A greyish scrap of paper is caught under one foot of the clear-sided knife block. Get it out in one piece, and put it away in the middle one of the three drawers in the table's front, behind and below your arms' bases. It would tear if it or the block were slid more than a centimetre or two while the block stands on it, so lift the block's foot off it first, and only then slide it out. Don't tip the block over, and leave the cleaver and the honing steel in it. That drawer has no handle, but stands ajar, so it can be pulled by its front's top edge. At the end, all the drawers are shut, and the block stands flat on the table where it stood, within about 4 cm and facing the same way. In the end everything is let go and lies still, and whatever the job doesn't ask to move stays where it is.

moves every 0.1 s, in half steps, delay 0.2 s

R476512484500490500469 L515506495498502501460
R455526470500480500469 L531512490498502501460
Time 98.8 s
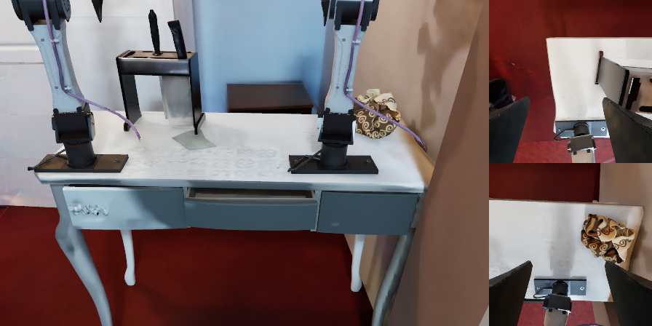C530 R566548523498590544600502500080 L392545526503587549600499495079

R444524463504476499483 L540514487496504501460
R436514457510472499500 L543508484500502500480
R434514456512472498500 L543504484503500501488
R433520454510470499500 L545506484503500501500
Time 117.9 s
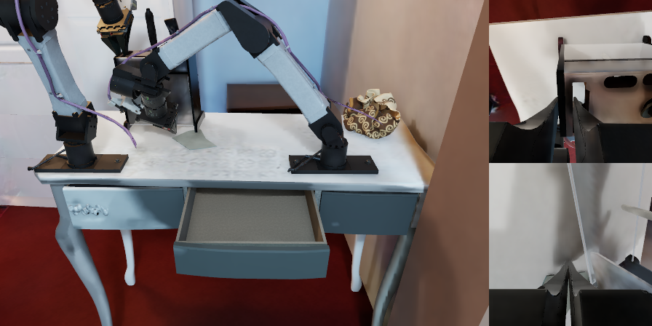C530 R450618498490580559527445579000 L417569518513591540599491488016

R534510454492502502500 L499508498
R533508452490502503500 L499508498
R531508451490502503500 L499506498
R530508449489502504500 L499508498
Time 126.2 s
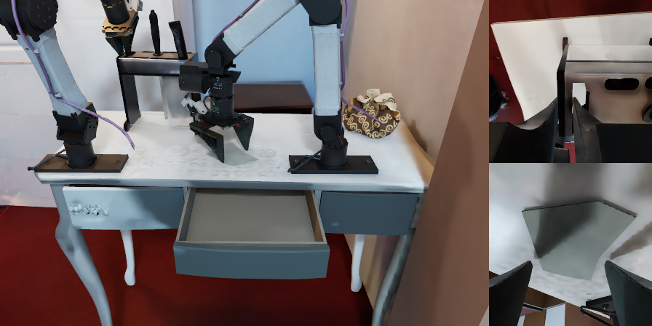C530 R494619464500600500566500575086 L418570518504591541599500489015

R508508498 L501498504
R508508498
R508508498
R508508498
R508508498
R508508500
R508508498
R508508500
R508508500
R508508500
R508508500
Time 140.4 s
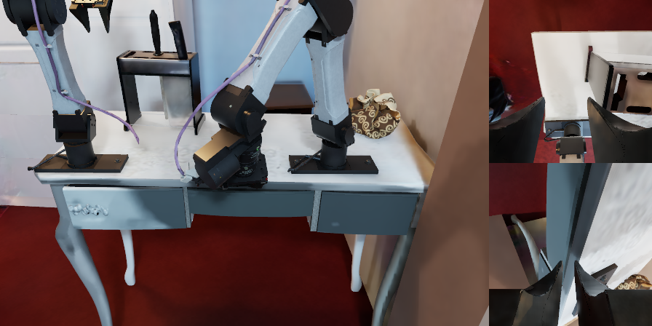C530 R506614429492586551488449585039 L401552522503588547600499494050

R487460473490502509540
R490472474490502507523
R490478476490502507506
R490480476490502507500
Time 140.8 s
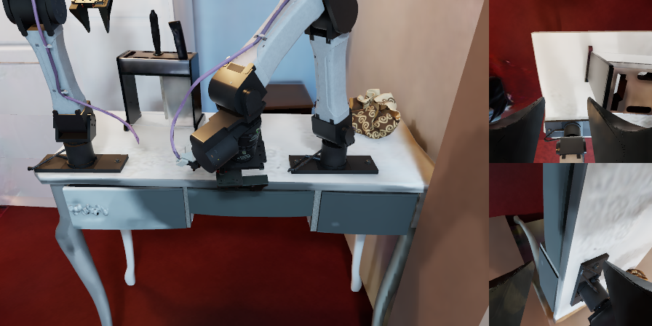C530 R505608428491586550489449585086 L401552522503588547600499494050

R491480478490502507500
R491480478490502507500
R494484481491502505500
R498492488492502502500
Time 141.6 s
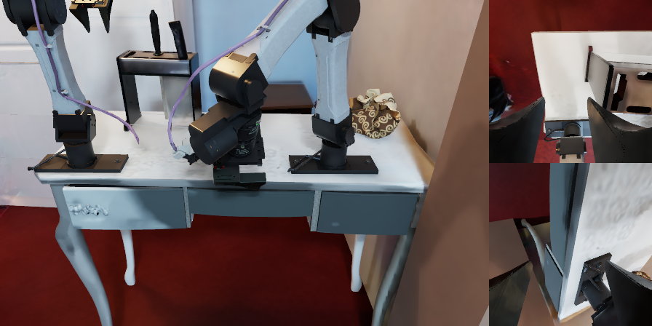C530 R504606425488588546492453588086 L401552522503588547600499494050

hold
hold
hold
hold
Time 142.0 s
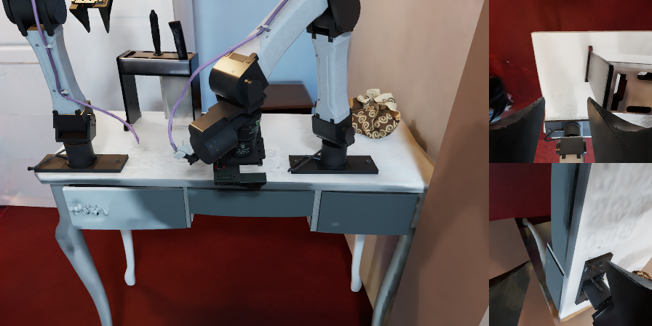C530 R504606425488588546492453588086 L401552522503588547600499494050

hold
hold
hold
hold
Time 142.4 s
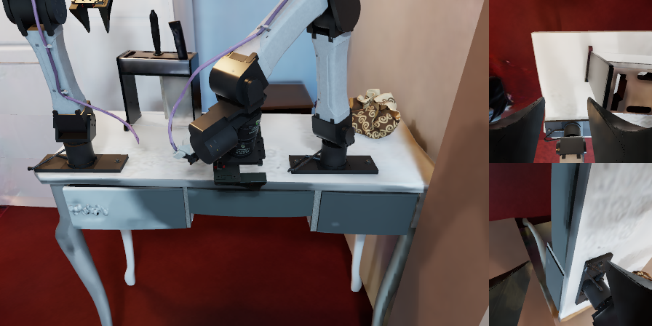C530 R504606425488588546492453588086 L401552522503588547600499494050

hold
hold
hold
hold
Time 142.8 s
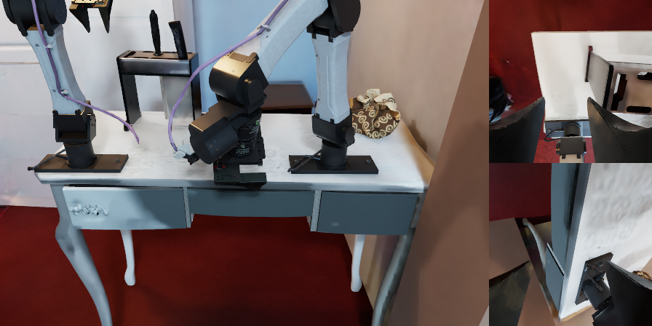C530 R504606425488588546492453588086 L401552522503588547600499494050

done
